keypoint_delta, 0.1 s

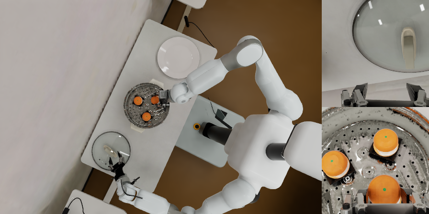R -27 1237 91, -43 90 -6, -8 3 100, 53. L -300 1310 -273, -38 71 60, -78 10 -62, 68. Camera 1466, 1 100 4, 100 -1 0

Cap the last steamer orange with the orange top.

R505509502503503511503500498 L487504501498514467495519485
